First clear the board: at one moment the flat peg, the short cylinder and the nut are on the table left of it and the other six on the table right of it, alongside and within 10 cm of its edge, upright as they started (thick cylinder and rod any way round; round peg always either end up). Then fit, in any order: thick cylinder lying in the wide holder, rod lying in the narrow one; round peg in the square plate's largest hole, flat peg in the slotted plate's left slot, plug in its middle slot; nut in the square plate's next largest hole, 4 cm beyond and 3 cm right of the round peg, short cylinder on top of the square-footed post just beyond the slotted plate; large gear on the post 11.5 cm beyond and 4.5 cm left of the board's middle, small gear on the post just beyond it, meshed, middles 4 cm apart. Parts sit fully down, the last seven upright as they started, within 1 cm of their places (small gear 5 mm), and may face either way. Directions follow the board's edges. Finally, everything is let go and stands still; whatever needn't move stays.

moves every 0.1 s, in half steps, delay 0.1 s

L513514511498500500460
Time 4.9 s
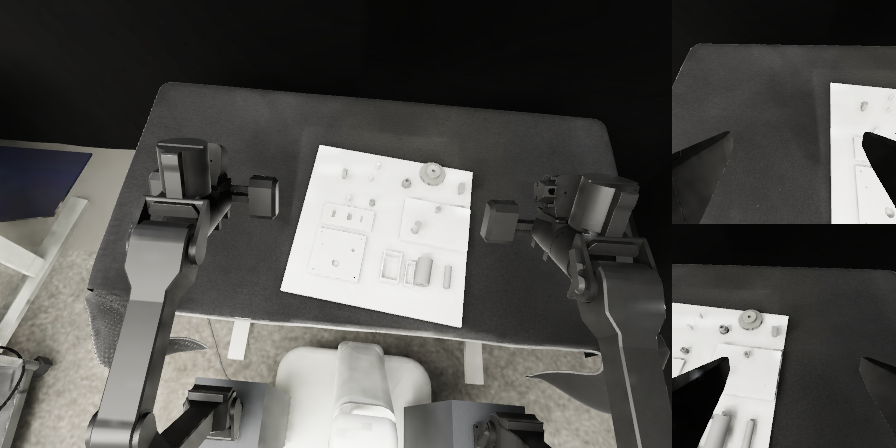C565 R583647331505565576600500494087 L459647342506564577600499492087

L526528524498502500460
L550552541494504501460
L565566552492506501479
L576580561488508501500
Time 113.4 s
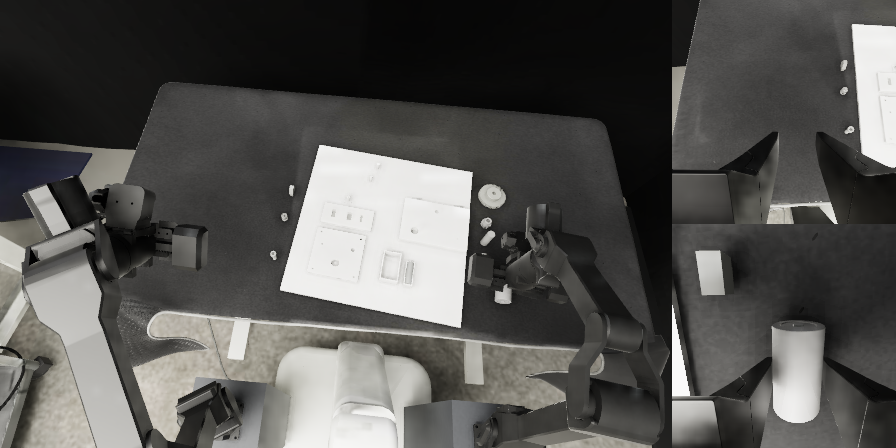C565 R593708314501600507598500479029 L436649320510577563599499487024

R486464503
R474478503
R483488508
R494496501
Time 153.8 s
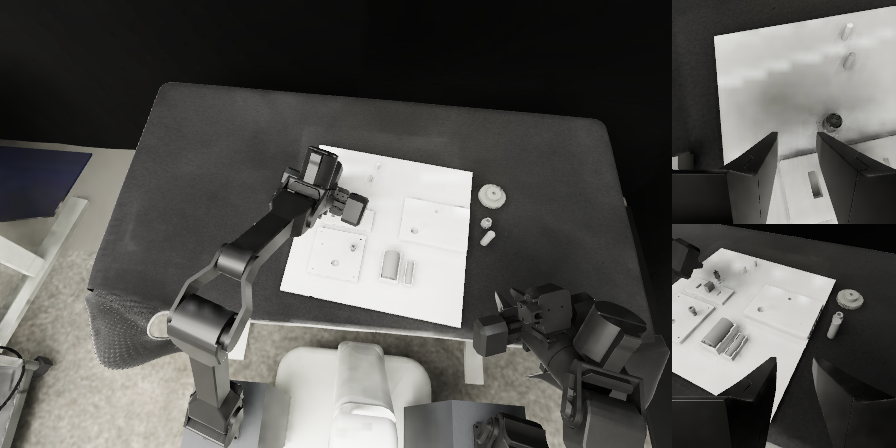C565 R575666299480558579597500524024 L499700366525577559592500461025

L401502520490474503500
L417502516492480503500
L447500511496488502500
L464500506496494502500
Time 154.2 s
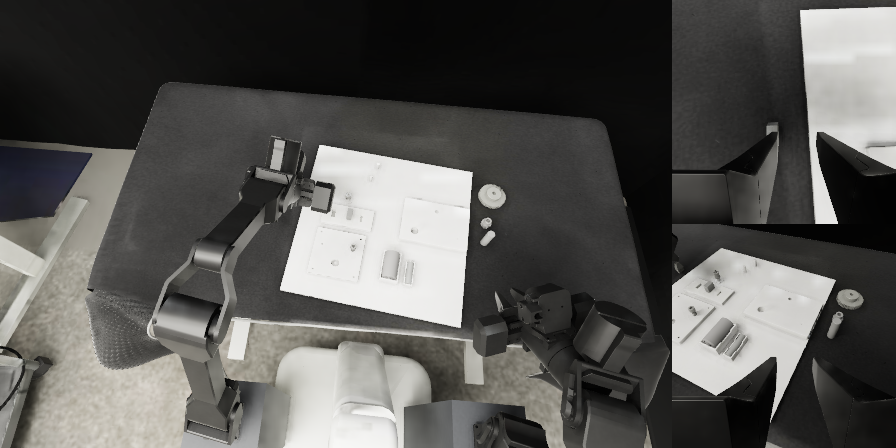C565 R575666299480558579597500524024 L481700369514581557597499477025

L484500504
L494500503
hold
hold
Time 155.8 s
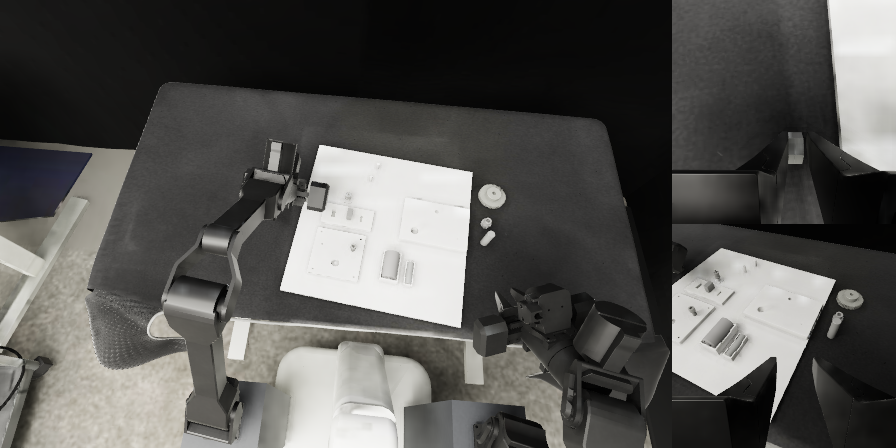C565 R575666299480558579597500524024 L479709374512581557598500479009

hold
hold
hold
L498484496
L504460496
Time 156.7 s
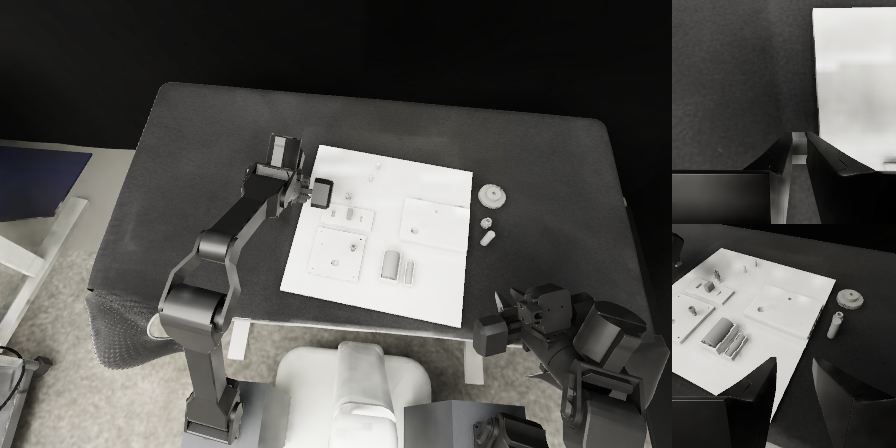C565 R575666299480558579597500524024 L481703372512581557598500479007

hold
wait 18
L519498488
L538498478
L566500459
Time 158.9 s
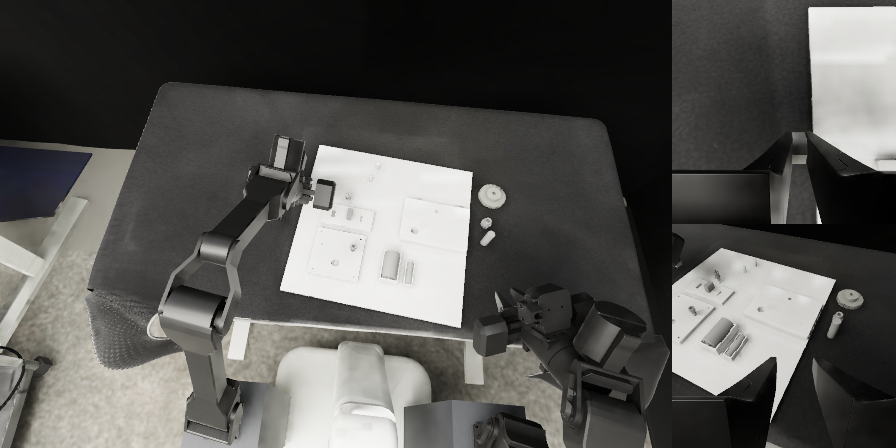C565 R575666299480558579597500524024 L484702370512581557598500479007

L584498452
L580504452
L568506459500500498500
L539510472
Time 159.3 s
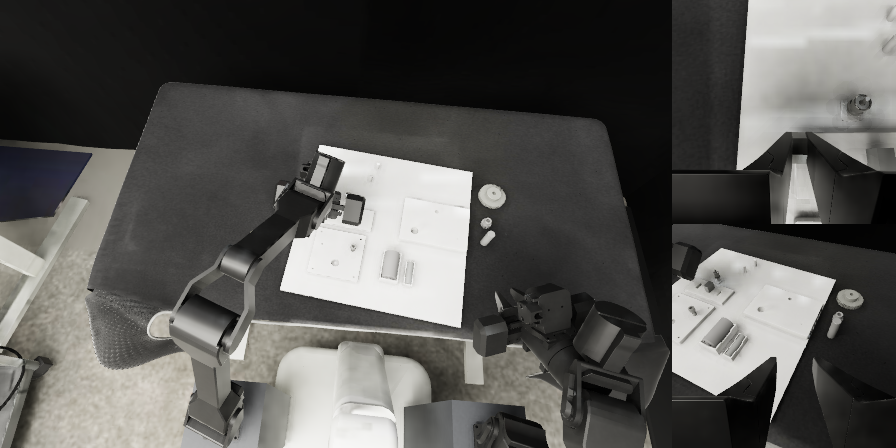C565 R575666299480558579597500524024 L499702362512581557598500479007

L524518484
L508512495
L504506496
hold
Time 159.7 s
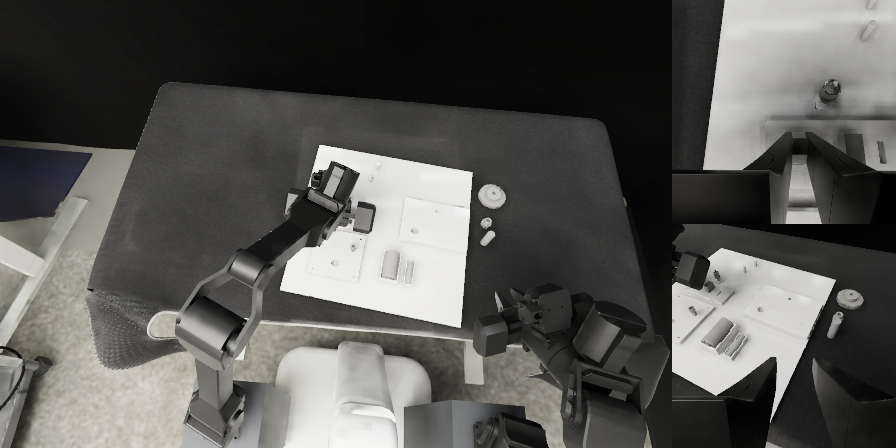C565 R575666299480558579597500524024 L503704359512581557598500479007

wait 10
L500504500
L500506500
L500510498
L500508500
L498506500
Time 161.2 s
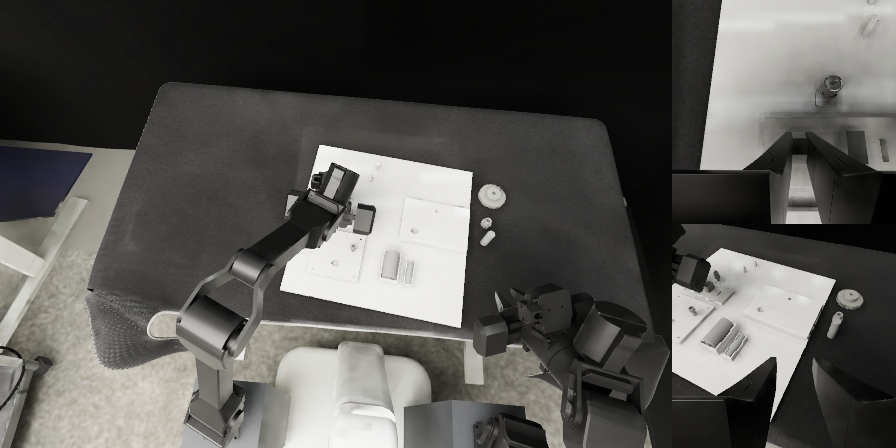C565 R575666299480558579597500524024 L503705359512581557598500479007

L500504500
L500504500
L504504500
L502502500
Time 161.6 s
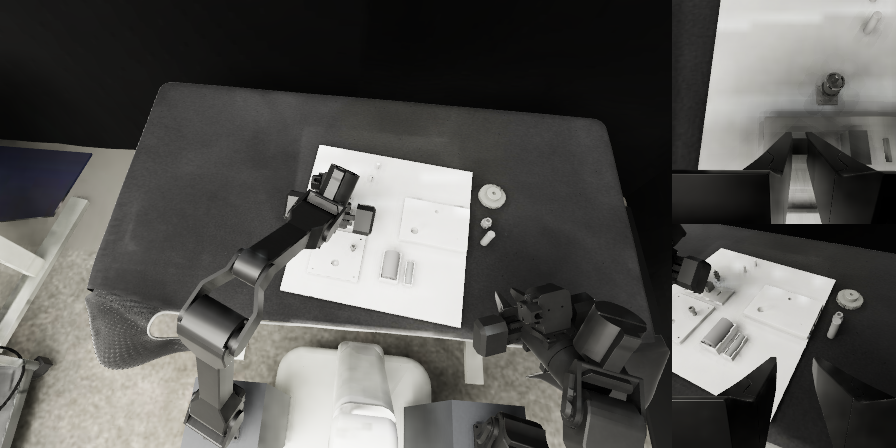C565 R575666299480558579597500524024 L503706359512581557598500479007

L498504500
L498506498
L504504500
L502506502
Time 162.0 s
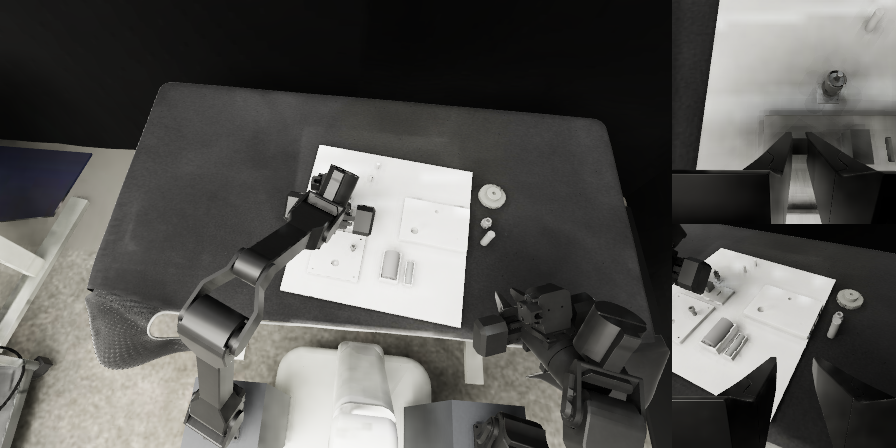C565 R575666299480558579597500524024 L503707359512581557598500479007

L498508504
L498504502
hold
L498506498
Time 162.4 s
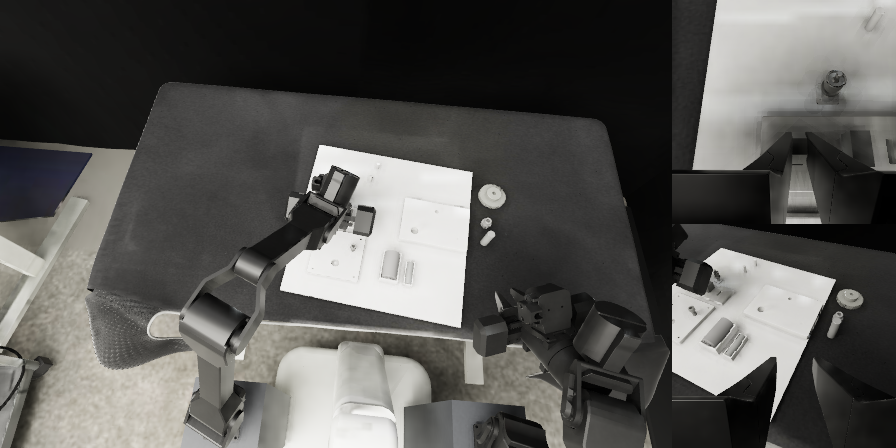C565 R575666299480558579597500524024 L503707359513581558598500479007

L500504498
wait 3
L500502500500500500514
L498504500500498500514
L500502500500500500511
hold
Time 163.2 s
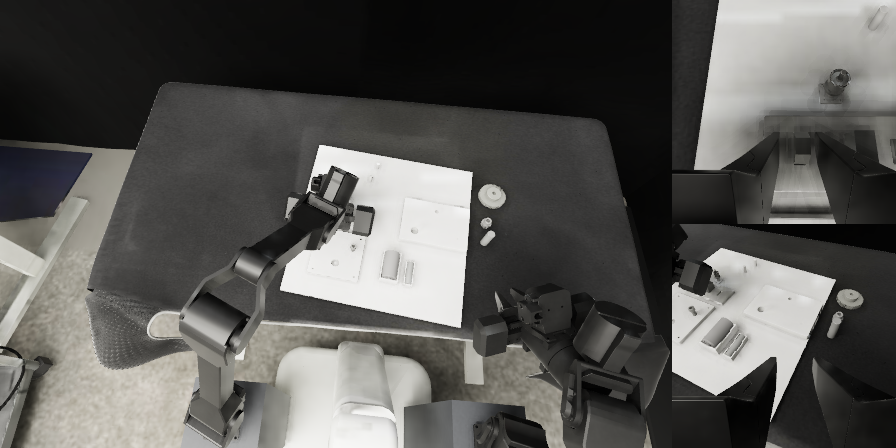C565 R575666299480558579597500524024 L503708359512581558598500480022

hold
hold
hold
R506510516500502498512 L499488492
R511524531496504498512 L497468486
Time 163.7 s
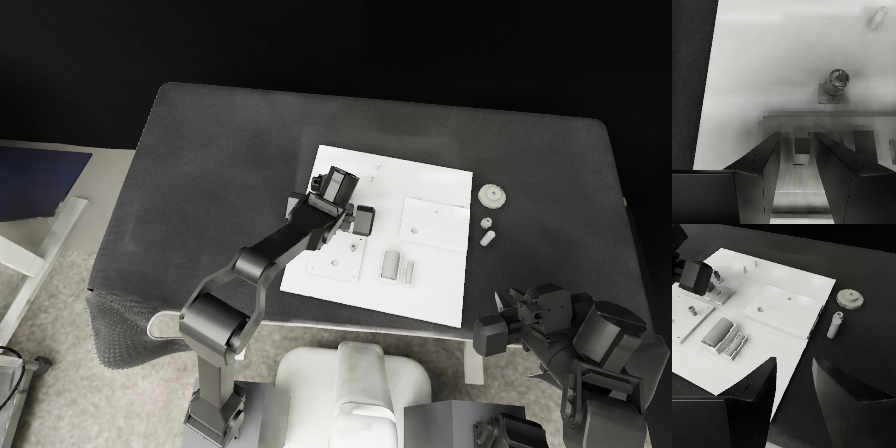C565 R575666300480558579597499524027 L503708359512581558598500480022

R520544556492514501506 L483448466500502500500
R525560574488520501500 L473432448502506500500
R531568587484526500500 L455424428504512500500
R535576593478528498500 L442418419506516497500
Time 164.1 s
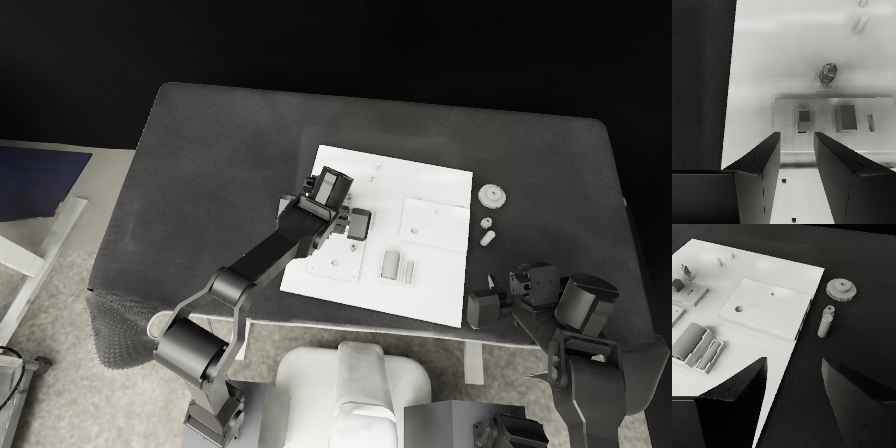C565 R579676311488564576599501515036 L499697351514581558597500477022

R531572593480528500500 L435418414508520497500
R533570591482528500500 L439418414510522497500
R526558578488522499500 L439418412510522497500
R520550564490516499500 L439416412510524497500
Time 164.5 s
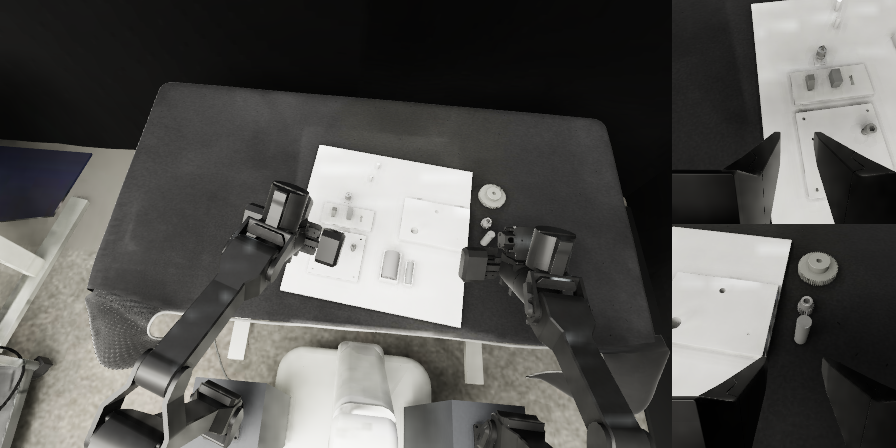C565 R585690329502574568600501496036 L486680334523577559593499464022

R516532543494508501500 L439416412510522497500
R511522529496504500500 L439416414510522497500
R505510514 L448428425506516499500
R501502506 L457438436506514499500
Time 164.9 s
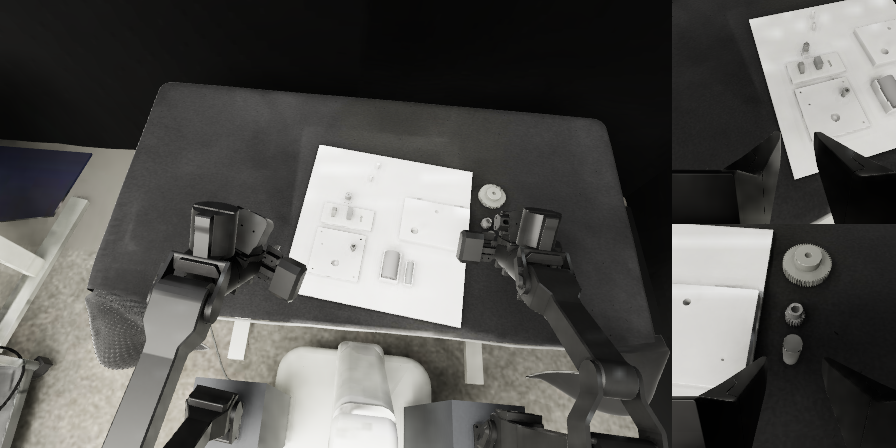C565 R588697337506576564599500490036 L474664317534573559587499451022

L472456457504508500500
L481470470
L492486485
L498492496
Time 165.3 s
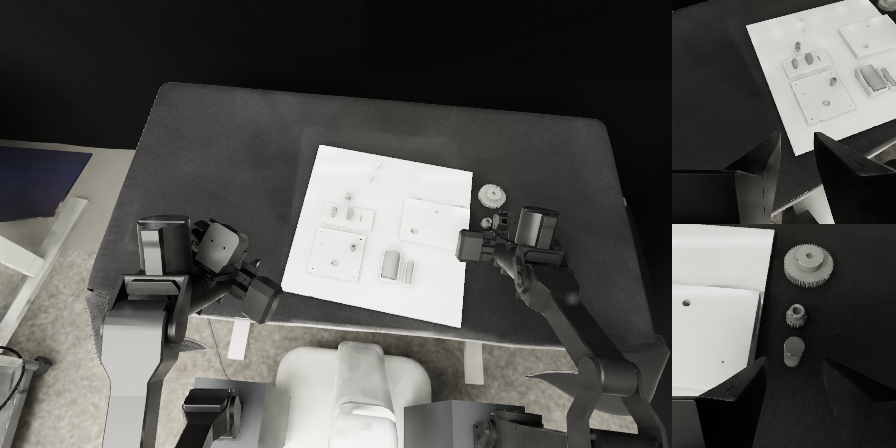C565 R588697337506576564599500490036 L468656309537572558585499447022

hold
hold
hold
hold
